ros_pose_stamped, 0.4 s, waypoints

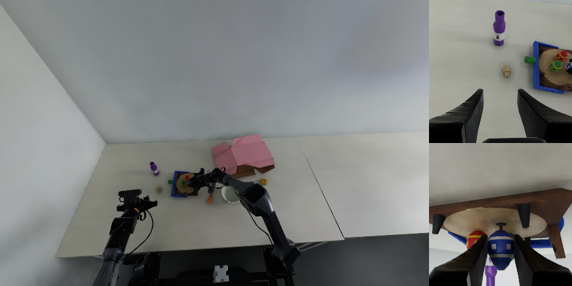R 395 116 42, 20 68 -71, -96 29 1, 29. L 248 325 190, 70 7 -71, 10 -100 -1, 40. Camera -76 10 987, 64 -4 -77, -4 -100 2
right_pose: {position: {x: 0.3952, y: 0.1155, z: 0.0423}, orientation: {x: -0.551, y: 0.741, z: 0.231, w: 0.305}}
right_gripper: {position: 0.0295}
left_pose: {position: {x: 0.2479, y: 0.3247, z: 0.1895}, orientation: {x: -0.923, y: -0.044, z: -0.383, w: 0.021}}
left_gripper: {position: 0.0400}

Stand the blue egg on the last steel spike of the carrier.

right_pose: {position: {x: 0.3947, y: 0.1146, z: 0.0291}, orientation: {x: -0.551, y: 0.742, z: 0.227, w: 0.307}}
right_gripper: {position: 0.0248}
left_gripper: {position: 0.0396}
